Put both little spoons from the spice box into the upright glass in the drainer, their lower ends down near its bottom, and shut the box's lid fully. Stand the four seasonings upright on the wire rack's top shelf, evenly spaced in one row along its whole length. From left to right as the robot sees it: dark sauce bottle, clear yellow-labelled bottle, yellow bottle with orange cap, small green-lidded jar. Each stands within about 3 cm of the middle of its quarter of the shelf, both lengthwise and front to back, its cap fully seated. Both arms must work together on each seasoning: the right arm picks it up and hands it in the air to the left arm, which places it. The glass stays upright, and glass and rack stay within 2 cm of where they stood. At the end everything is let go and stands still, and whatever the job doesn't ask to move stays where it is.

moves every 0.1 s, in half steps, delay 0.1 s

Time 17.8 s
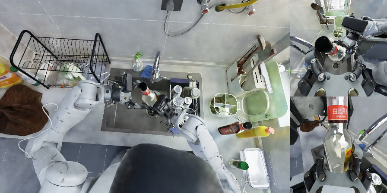C571 R504668305422515561561500579069e592687205 L505650301598521504504501400099e391667248

R483498497 L506502501
R483498497 L506502501
R485500497 L504502501
R483500497 L504502501
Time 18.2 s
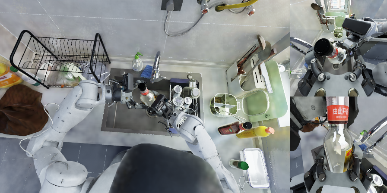C571 R502667305422515561561500579069e591688205 L506650301598521504504501400099e391668249

R485500497 L504502501
R483500497 L506502501
R486500499 L506502501
R485500497 L506502501
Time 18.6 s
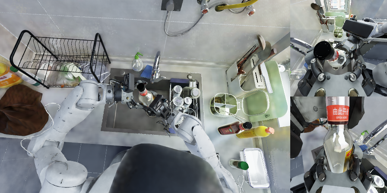C571 R500667305422514561561500579069e589688206 L507650301598521504504501400099e392668249

R486500499 L504502501
R487500498 L505500503
R487500498 L502502502
R491500498 L502502502
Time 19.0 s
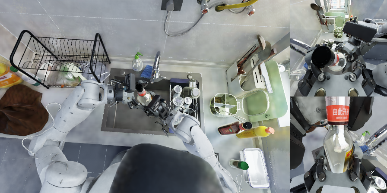C571 R498667305422514561561500579069e588688207 L508650301598521504504501400099e393669250

R491500498 L502502502
R491500498 L502502502498500500460
R491500498 L502502502498500500460
R494500499 L502502500500500500460
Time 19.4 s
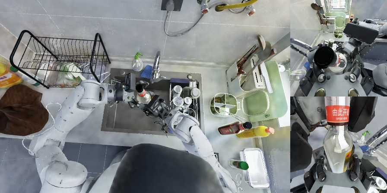C571 R497668305422515560561500579069e588689207 L508650302598521505505501400078e393669250

L503502495500502500460
L502500491500502498460
R501496504 L506500487500504498460
R501496504 L505500485500504498460e496494501
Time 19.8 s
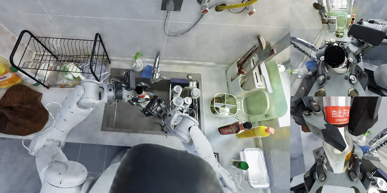C571 R496668304421515559560500580069e588689207 L507650304597521507507501400043e393669250

R501496506 L505500485500506500460e494494501
R501496506 L505502485498506500460
R501496504 L505500485
R503496504 L505502485
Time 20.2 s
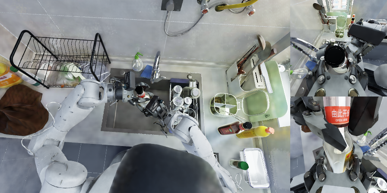C571 R496668304421515559560500580069e588689207 L507650304597521507506502400042e392668251

R503496506 L505502485
R503498506 L506502487
R503498506 L506502487
R501496506 L505502485
R501496504 L505502485
R501498504 L505502485
R503498506 L505502485498504500533
R503498506 L505502485498504500533
R501496504 L504502487500504500529
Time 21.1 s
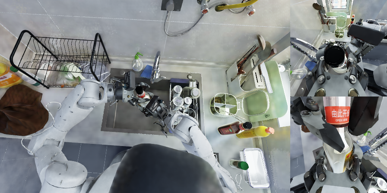C571 R496668304421515560560500580069e588689207 L508650303598521506505501400054e392668251

R498498502 L501500494500502500510
hold
hold
hold
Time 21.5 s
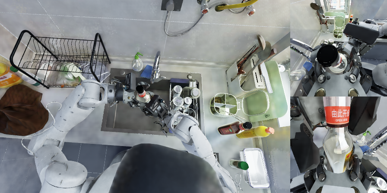C571 R496668305422515560561500579069e588689206 L508650302598521504504500400074e392668250

hold
R511498496505500507490 L490500500
R523498492510500512490 L480500500
R533508492508502513490 L474500501
R527510493506502509490 L478498500
R525502493506500509490 L478502500502500500524
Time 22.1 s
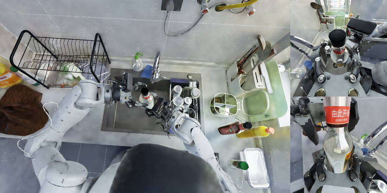C571 R500666303421504561561500579069e589689202 L505650301598522504504500400074e390666248

R523490494506500509490 L477506498502500500524
R526488495506502509490 L476510501500498500516
R519490494505500507490 L480508502
R511486494 L488514500
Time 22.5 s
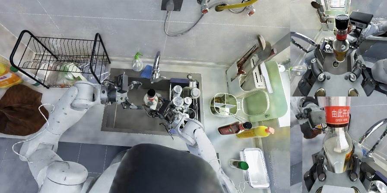C571 R504664302421495561561500579069e591690198 L500652301598522504504501400097e387665245

R506478497 L494520501
R502470500 L494524501
R502470500 L494522503
R502478500 L495518507
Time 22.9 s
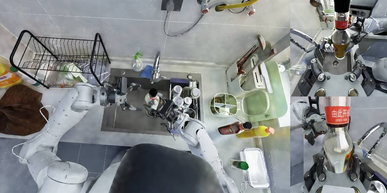C571 R505660302421495561561500580069e592689198 L499655300598522504503501400097e387666243

R500478500 L496518509
R498478500 L496520509e496494499
R498476500 L497520507e494492499
R498480500 L497522507
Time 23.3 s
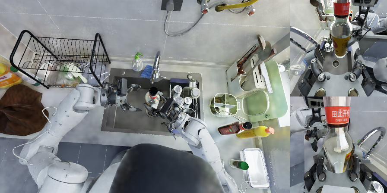C571 R505656302421495561561500580069e592689200 L499658300598521504504502400097e387667241

R500482502 L497520507498500502500
R500482500 L497518507
R500484500 L497516507
R500488500 L497512507
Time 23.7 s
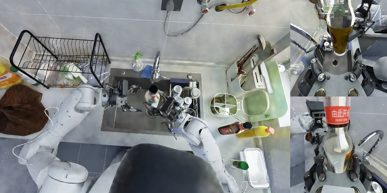C571 R505653302421495561561500580069e592688202 L499661300597523503503502400097e386667241

R496490503 L500510508
R494492503 L501510508e493490505
R494492503 L503508507e493488505
R493496505 L501510508
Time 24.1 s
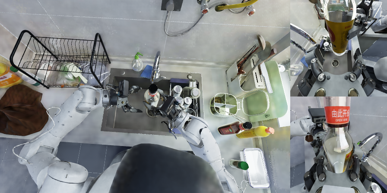C571 R505651303421494561561500579069e591688203 L500663300597522503503501400097e386667241

R493496505 L501508508
R493496505 L502508510
R495496505 L504506509
R495496505 L504506509e497492507
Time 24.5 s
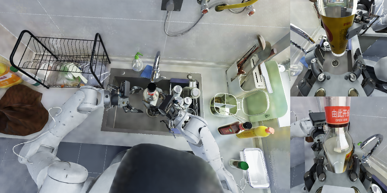C571 R503650304421494561561500580069e590688205 L501664300597523503503501400097e386666242

R493498505 L504508509e495490507
R493498505 L502510510
R493496505 L504508509
R496498503 L500506510
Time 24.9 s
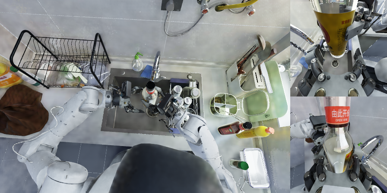C571 R502649305421494561561500580069e589688206 L502665300597522503503501400097e386666243

L498504509
L498504509
L498502509
L497502507e494492503
L498502509
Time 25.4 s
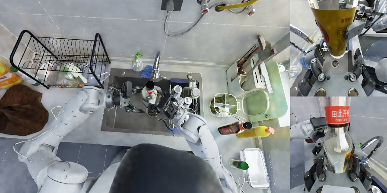C571 R502648305421494560561500580069e589688207 L503665300597522503503501400097e387666243

L497504507
L499502504
hold
hold
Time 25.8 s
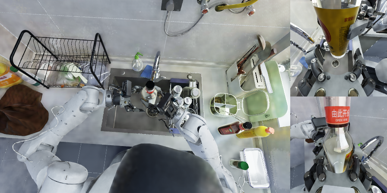C571 R502648305421494561561500580069e589688207 L502665301597522504504501400097e386665243

R496500501 L504500499
R492500500 L508498500
R489500498 L510498500
R489498498 L510498500500500502500
R489498498 L510500500
